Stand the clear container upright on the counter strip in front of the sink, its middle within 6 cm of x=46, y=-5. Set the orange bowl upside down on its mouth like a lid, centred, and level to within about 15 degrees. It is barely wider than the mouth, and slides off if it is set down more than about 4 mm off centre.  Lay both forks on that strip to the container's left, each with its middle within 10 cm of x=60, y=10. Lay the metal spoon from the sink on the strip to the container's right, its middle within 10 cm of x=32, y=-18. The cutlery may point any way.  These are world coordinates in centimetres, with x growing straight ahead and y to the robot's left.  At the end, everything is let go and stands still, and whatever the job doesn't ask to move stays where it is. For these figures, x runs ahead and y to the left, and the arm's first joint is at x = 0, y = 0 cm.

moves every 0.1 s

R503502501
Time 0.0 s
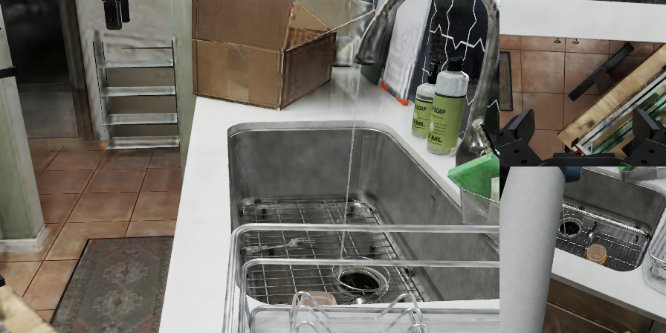C524 R452529439500600498511498401085

R510506503500500498500
R520513506500500496500
R532522510500500493500
R543531513500501490500
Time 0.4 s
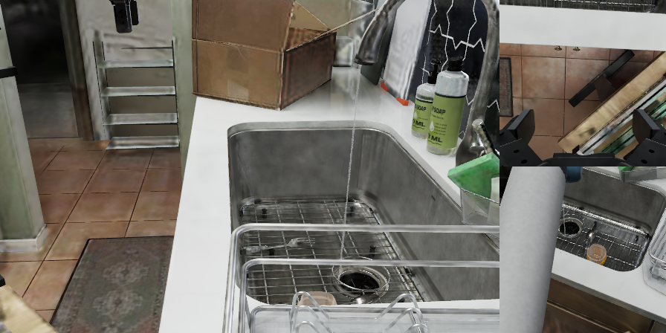C524 R457531441504600499511498401085

R552539516500501488500
R557546518501501486500
R559550519501501484500
R558553519501501483500
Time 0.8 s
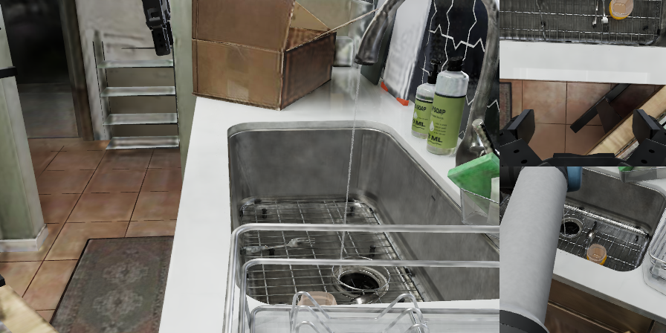C524 R470540446515599500510498400085

R555553519501502483500
R550552517502502483500
R543549515502502484500
R536545512502502485500
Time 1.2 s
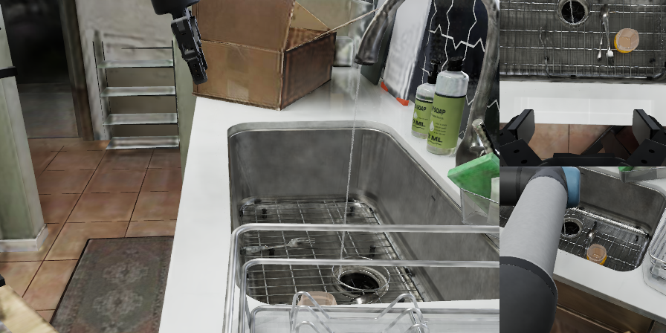C524 R483552450530595501508499400085

R528539509502502487500
R521532507501502490500
R513524504501501493500
R507517503500501496500
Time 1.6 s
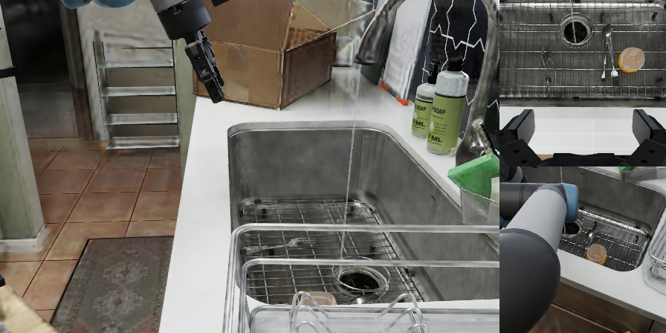C524 R490559453539592503506500400085

R503511501
R500508500
R499506500
R498505499
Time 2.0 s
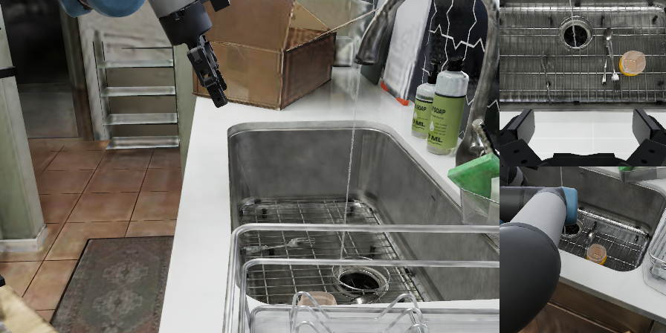C524 R491561453541591502506500400085

R498504499
R498503499
hold
hold
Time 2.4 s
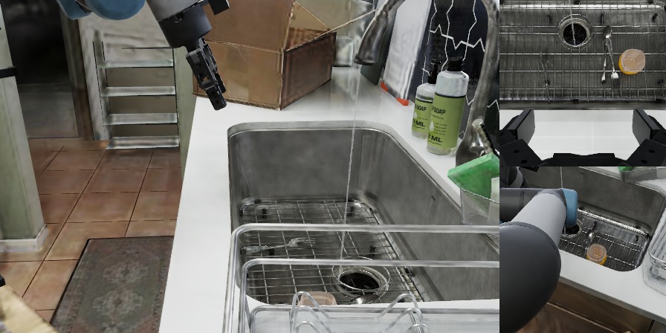C524 R490562453540592502506500400085

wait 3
R503501502
R509508508500499502500
R519519517499497506500
R531534527498496510500
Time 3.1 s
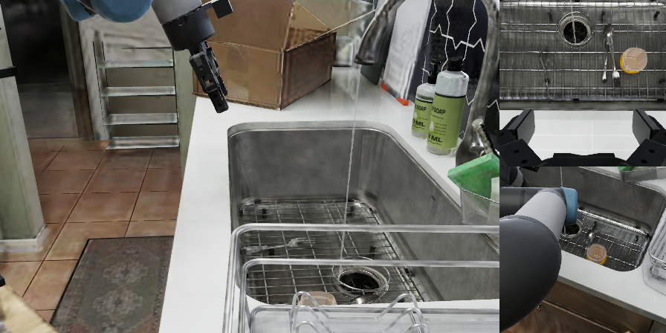C524 R492564454538592502507499400085

R542551537498494514500
R550570544497493518500
R554590550497492521500
R554608552497492523500
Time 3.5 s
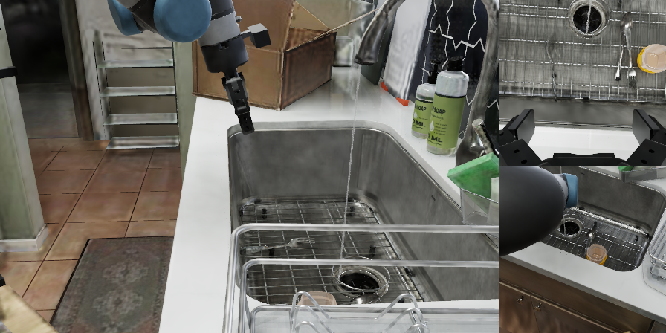C524 R502579464525597501512498401085

R541589541498494519500
R536600540498494519500
R530609537498494520500
R526622537498494521500
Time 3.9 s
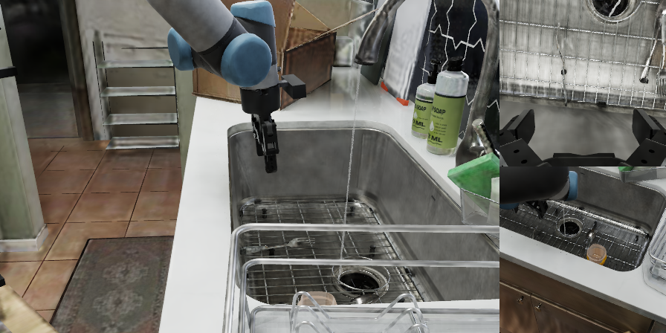C524 R511604474508600499518498402085

R518598528499495516500
R513600525499495516500
R507595521499496514500
R504588518499496513500
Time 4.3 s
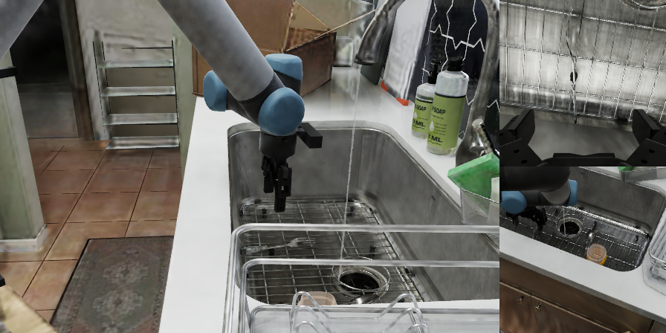C524 R515628481494600497522499402085

R501572514499497511500
R500549509500498507500
R500529506500499504500
R501515503
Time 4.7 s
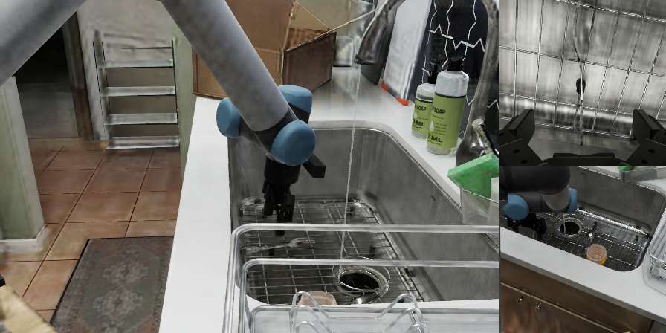C524 R515642483487599496523500403085

R501507502
R501504502
R501502501
R501501501
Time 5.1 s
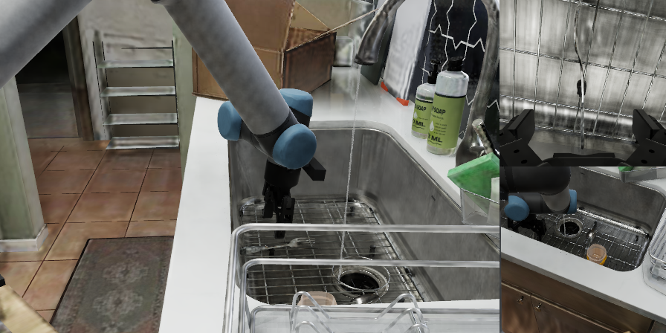C524 R515644483486599496524500403085

hold
hold
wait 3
R499504500500500500460
R498508499500500500460
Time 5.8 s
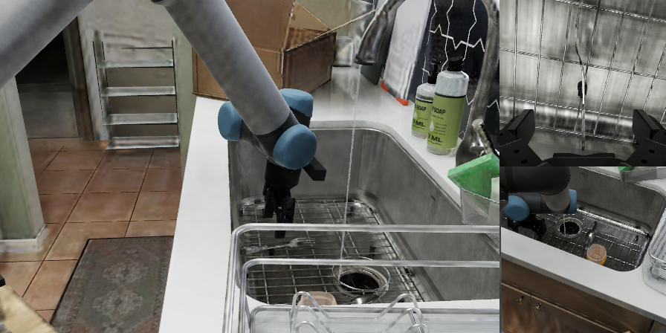C524 R515644483487599497524500403085

R496512499500500500460
R495515499
R494516498500500500460
R493517498500501501468
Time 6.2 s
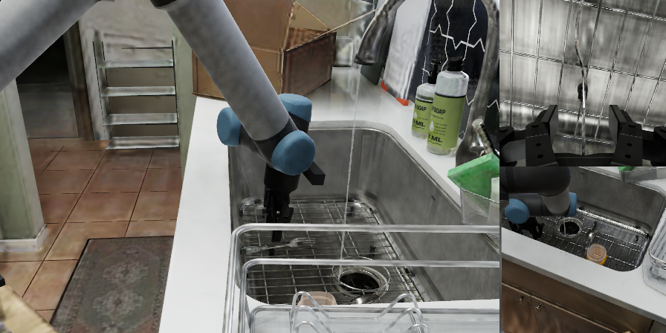C524 R514647483487599497524500403045

R493518498500501501479
R494519498500501501479
R494517498500500501491
R495515498
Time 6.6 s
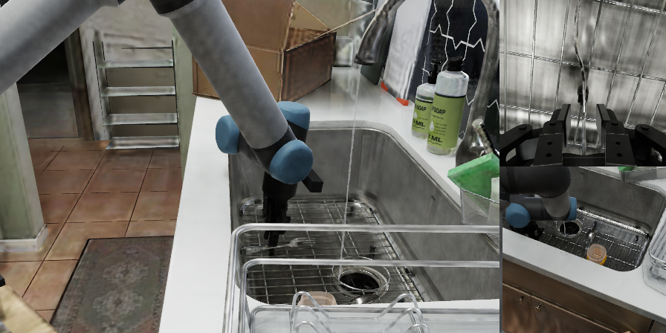C524 R513651483487599497523500403024

R496512498
R496509498
R497507498
R497505499
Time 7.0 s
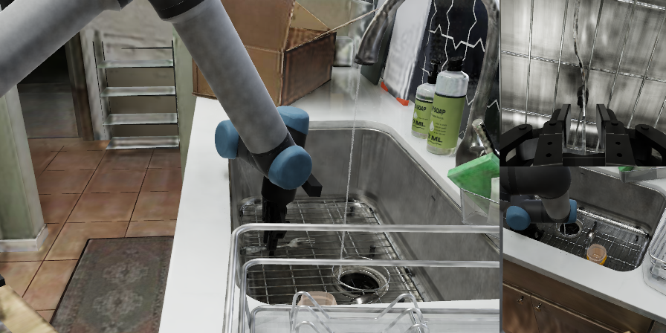C524 R513653483486599497524501403024

R498504499499501500476
R498503499499501500476
R498502499499501500476
R498502499
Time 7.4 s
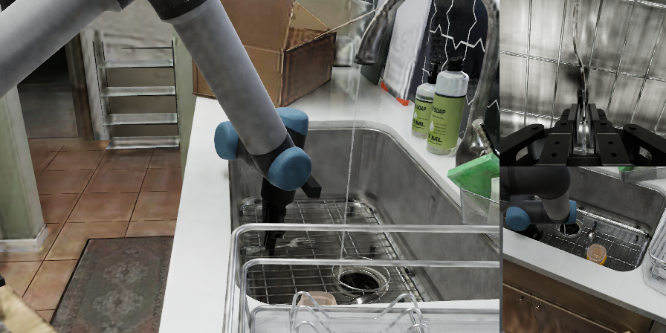C524 R513653483486599497523500403007

R499501499500500500490
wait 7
R499497499
R500494499
R501490499
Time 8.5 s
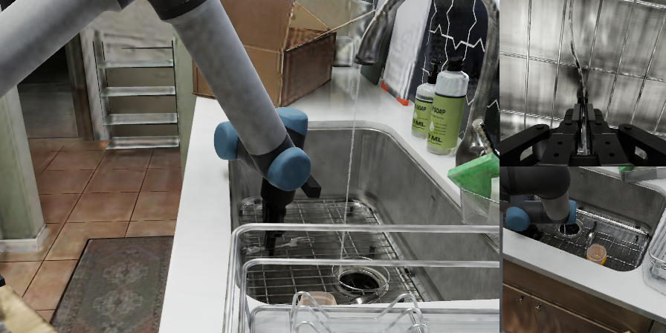C524 R513653483487599497523500403004

R502487499
R504485502498507502496
R507484505496515503496
R509483507495522505496
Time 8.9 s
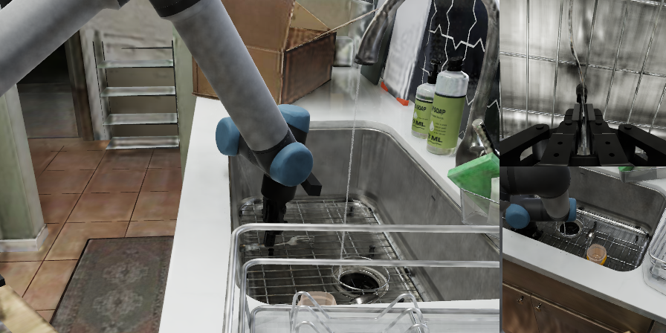C524 R513651483484599496518499402004

R511482510494527505496
R511482511493529506496
R512482512493530506496
R511483512492530506496
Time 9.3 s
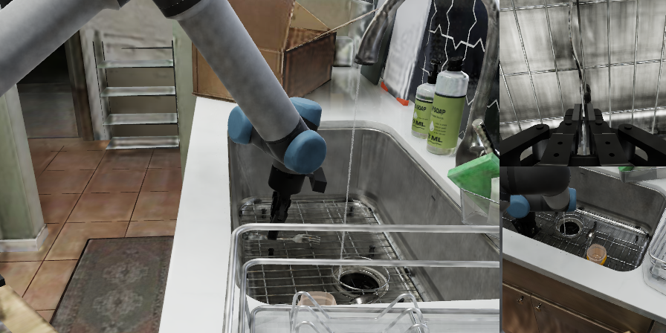C524 R515648485479598494495493400004

R510485512492531507496
R510485512492531507496
R510486512493531507496
R510486512493531507496
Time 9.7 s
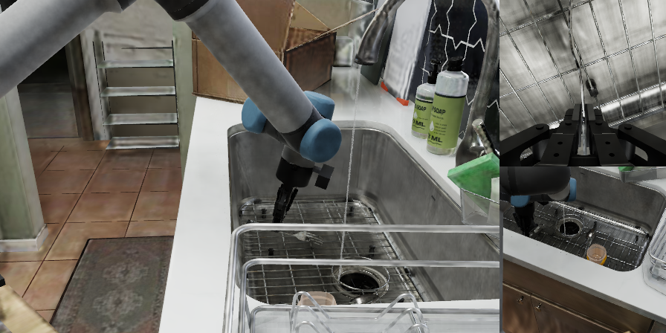C524 R517645488472596494470485406004

R510486511493531507496
R508489508494524505496
R506492505496516503496
R505495503498509502496
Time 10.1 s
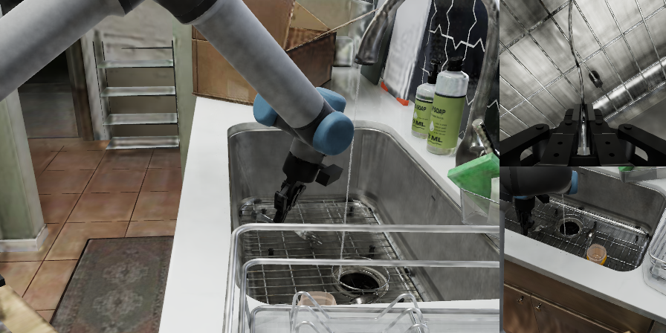C524 R518642490467594495452479415004

R503497502499505501496
R503498501
R502498500
R502498500
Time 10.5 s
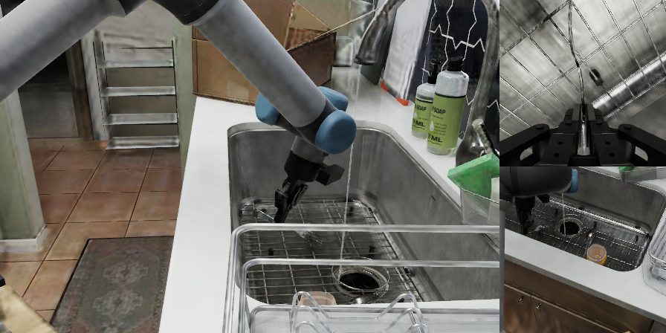C524 R519642491466594495450478416004

R502499500
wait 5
R497492503501502499496
R491471512505509497496
R480440523511520496496
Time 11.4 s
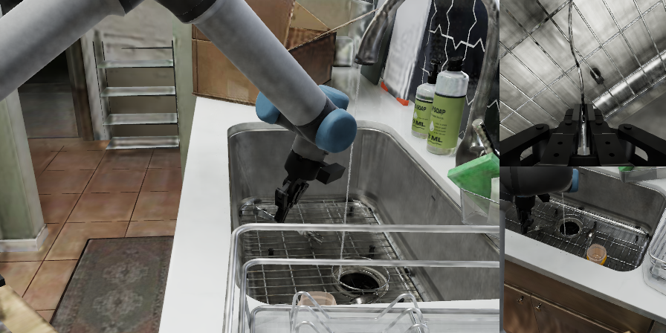C524 R518640492466594498447479418004

R467405534518531495496
R451376540524539496496
R458395533521532497496
R447387531523533500496
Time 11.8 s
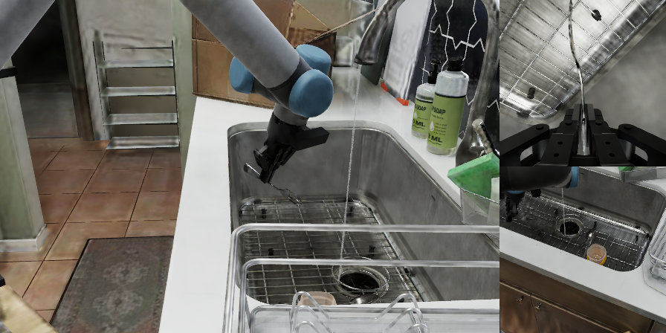C524 R509616500472593522426493433004

R440387526524531502496
R451411519519524502496
R450416515519522503496
R458435510515517503496
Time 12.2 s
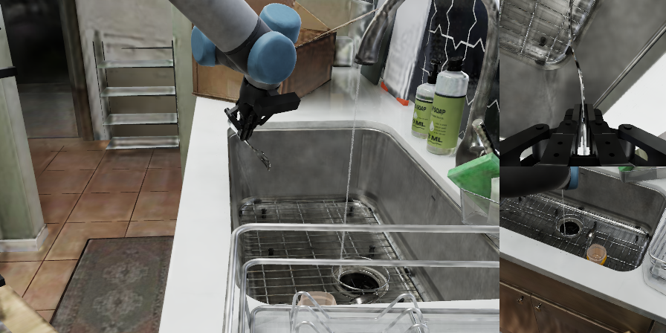C524 R497594505477587543413502450004

R470454507511512502496
R480470504507507502496
R489482502504504501496
R494490500
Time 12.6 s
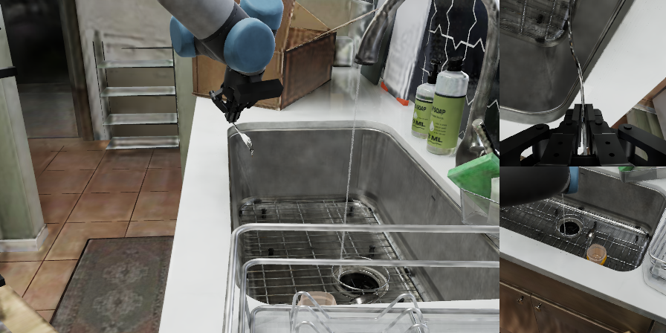C524 R491585506479584551410503457004

R497494500
R498496500
R499497500
R499498500
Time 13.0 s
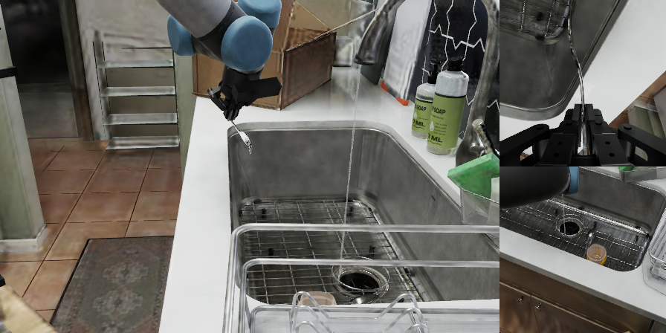C524 R491584506479583551409503458004

hold
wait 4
R496504501497503498496
R493507502494506497496
R489509504491509495496
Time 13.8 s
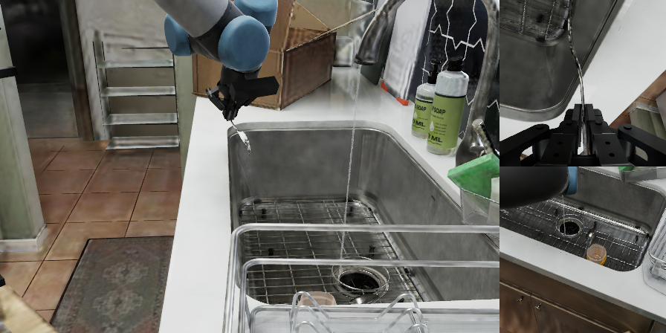C524 R490585506481584550409504460004

R486510505489510494496
R485511505488511493496
R484511505488512493496
R484511505488512493496
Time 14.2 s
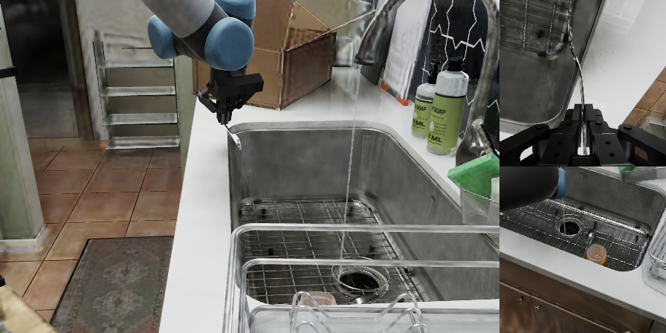C524 R487587507490590543406505468004

R484511505488513493496
R484511505488513493496
R484511505488513493496
R483511505488512493496
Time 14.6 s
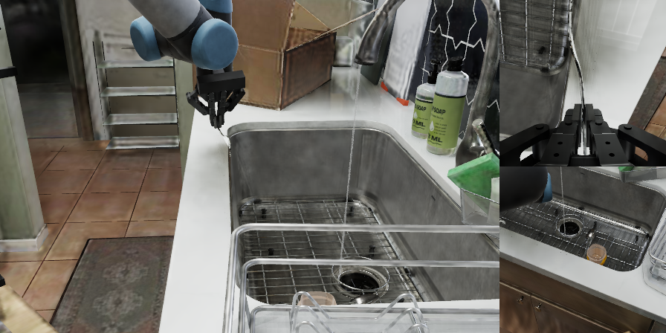C524 R483590508500594535403509477004

R483511505488512493496
R483512505488512493496
R483513505488512493496
R483514505488512493496
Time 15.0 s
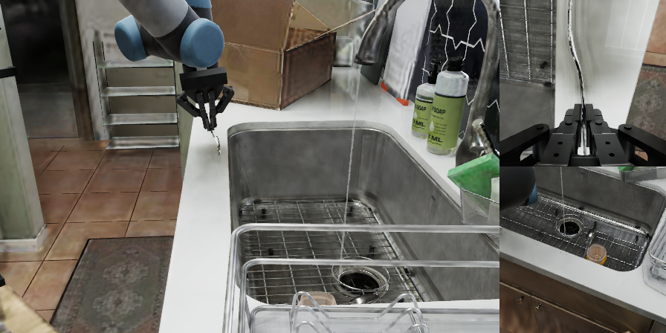C524 R479592509509596525402513486004

R484514505488512493496
R488513504491510495496
R492513503494507497496
R495512502497504498496
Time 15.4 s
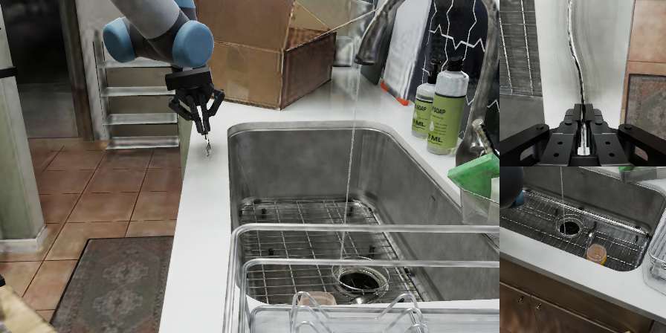C524 R476595510516597516402517493004

R498511502
R499509501
R500508501
R499507500499500500517
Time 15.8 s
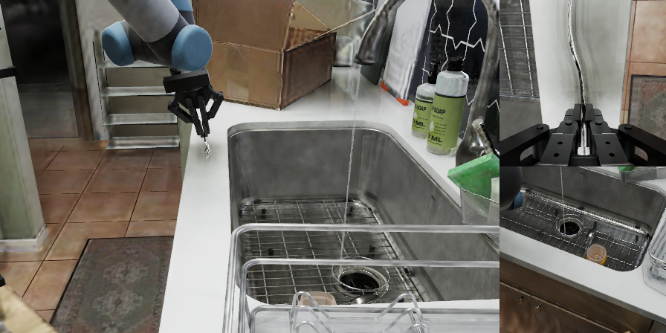C524 R475596511517597516402518494004

R499506500499500501517
R499505500499500501517
R499504500499500501517
R500503500499500500506
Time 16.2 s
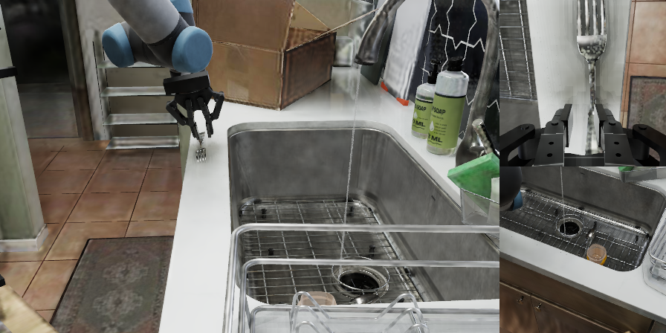C524 R475597510516598515402517494021

R500502500
hold
hold
hold
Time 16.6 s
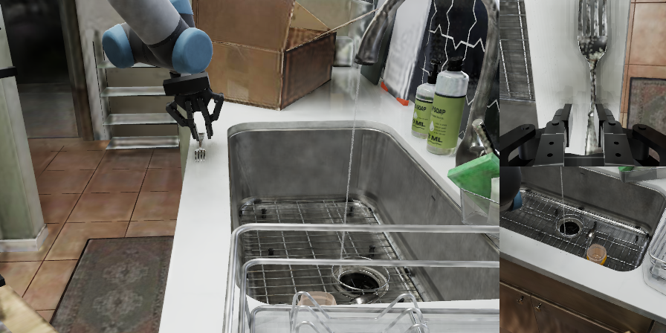C524 R475598510516598514402517494021

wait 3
R500496500
R500492500
R500489500
R500486500
R502483500501497504540
R504482500501494508540
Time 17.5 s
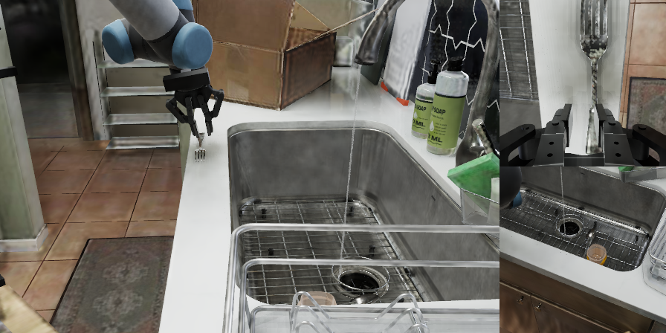C524 R475595510516598514402517493021

R506480500502491511540
R507480499502489513540
R508479499502488514540
R508479498502488515529
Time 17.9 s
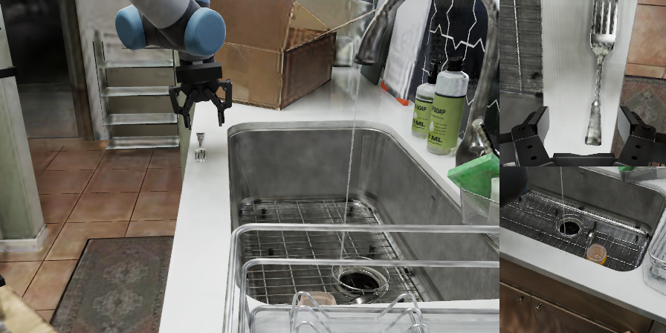C524 R477591510504599516401506485061

R508479498502488515518
R508478498502488515517
R508478498502488515505
R509478498502488515500
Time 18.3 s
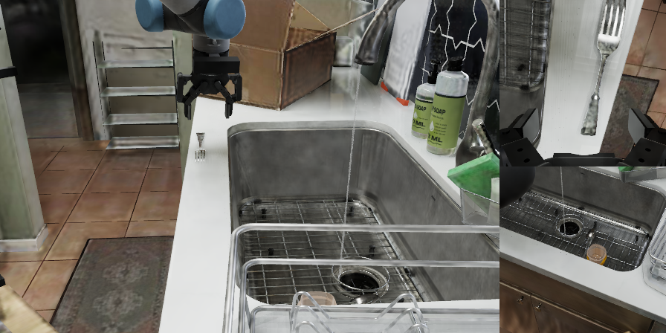C524 R478587510490598516403494475079

R507483499502491512500
R505489499501494508500
R503494499501496505500
R501497499501498503500
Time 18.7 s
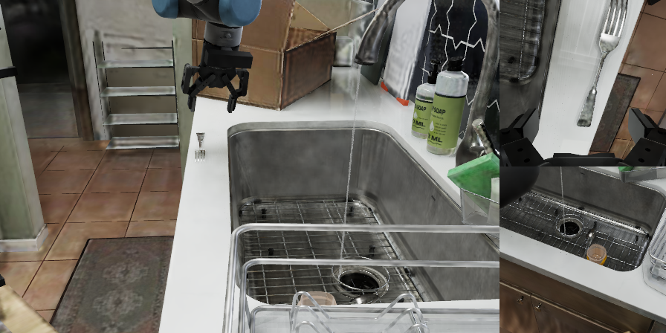C524 R480584510481597516406487469078

hold
hold
hold
hold
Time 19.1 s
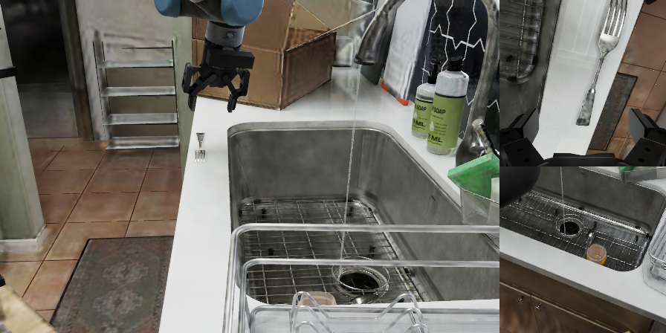C524 R480583510480596517406486468078

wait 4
R512509491498502498500
R542531464494506495500
R582561422487512492500
R575557426488511493500
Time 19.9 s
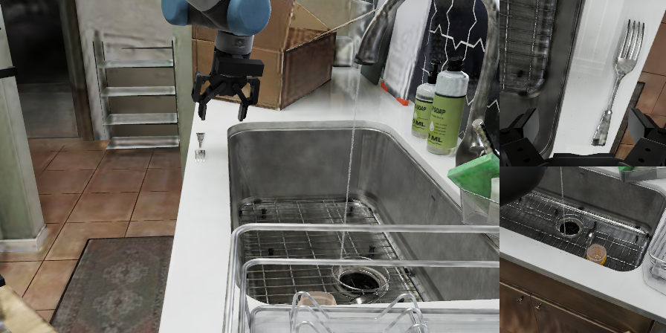C524 R489589503484598514404488473078

R600580384482516490500
R575563406485513493500
R554547427489510495500
R565563392484513494500
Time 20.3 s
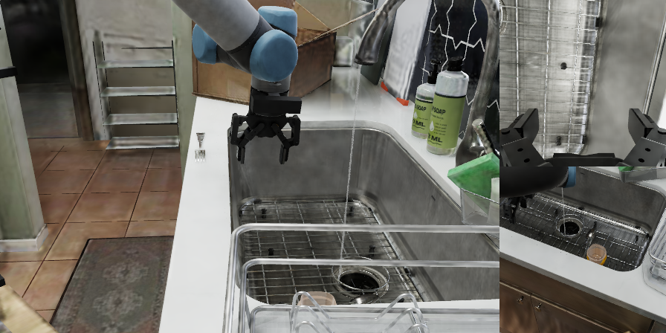C524 R509605481492600503401492485078

R548549413487510495500
R561569366481515494500
R545554392485512496500
R545564362481516496500
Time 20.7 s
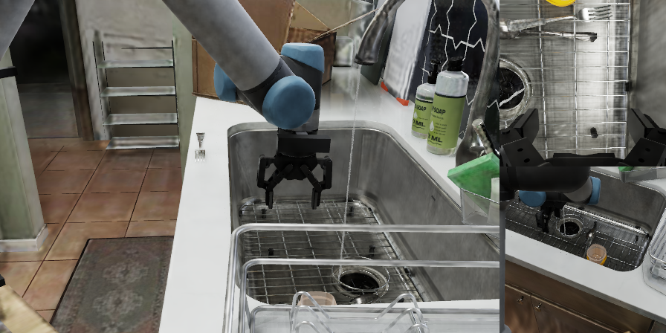C524 R524619455496600491400496497078

R530548394485512497500
R524550384484513498500
R516541401486511498500
R509530426490508499500
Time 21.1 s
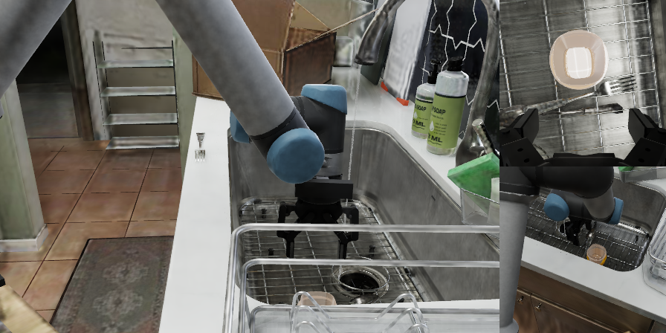C524 R532630429498598479400499508078

R504519452493505500500
R501511474496503500500
R499506487
R498503494
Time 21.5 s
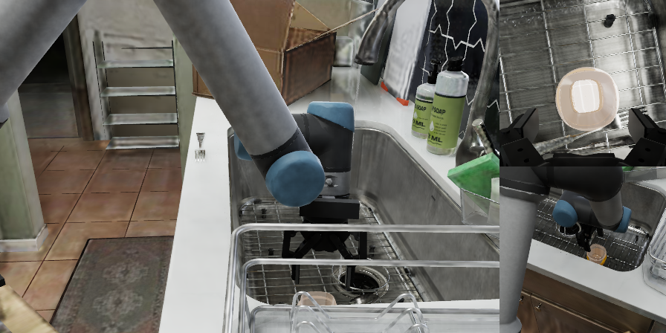C524 R533634420497597475401500511078

R498502497
R498501498
hold
hold
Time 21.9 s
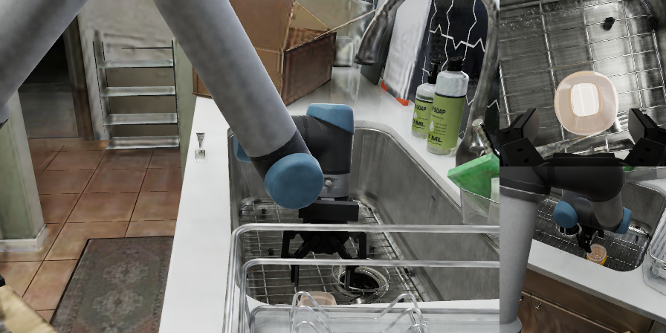C524 R533634420497597474401500511078

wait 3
R500504500500497500500
R499508498500495500500
R497512496500493500500
R496515495500491500500
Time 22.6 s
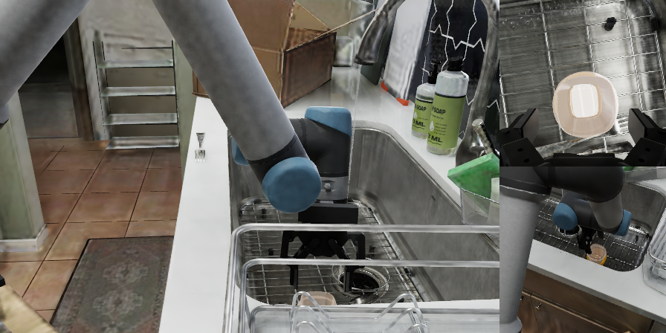C524 R532636419498597474400500508078

R497517495500493500500
R498517495500495500500
R499515495
R499513496
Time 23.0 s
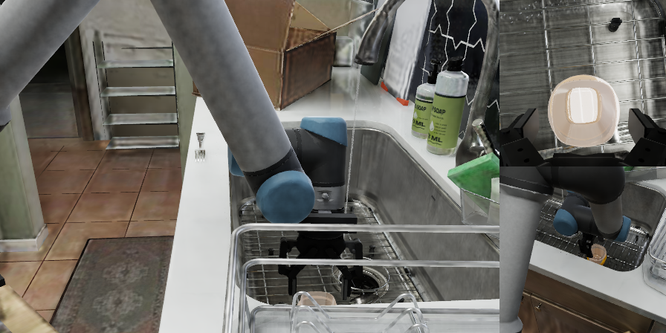C524 R532640418499597474400500503078

R499510497
R500507498
R500505498
R500503499
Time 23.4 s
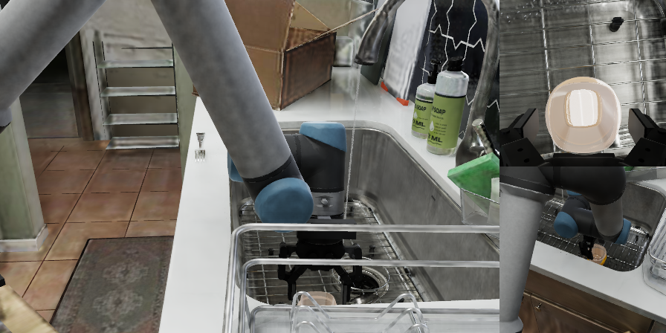C524 R531641417499597474400500503078

R500502499500500500460
R500501499500500500460
R500501499500500500460
hold
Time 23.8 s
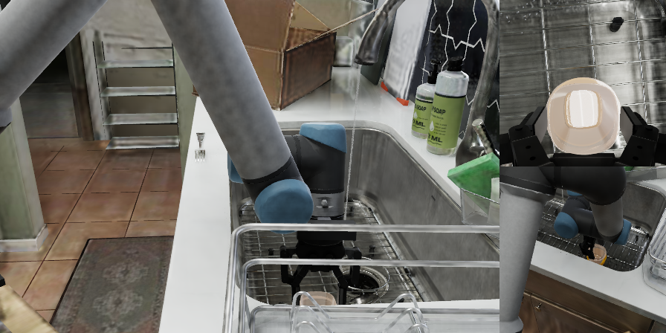C524 R532642417499597474400500503061

R500501500500500500460
R500500500500500500460
R500500500500500500460
R500500500500500500460
